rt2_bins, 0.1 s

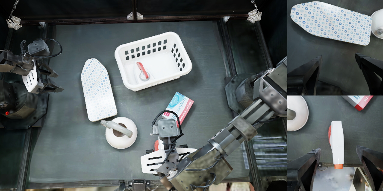R -214 -85 149, 35 1 -94, 8 -100 2, 62. L 38 278 148, 6 -55 -83, -87 -43 22, 62. Camera -250 -13 773, 34 -2 -94, -4 -100 1

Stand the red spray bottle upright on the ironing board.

0 129 128 122 128 128 128 0 128 128 128 128 128 128 0
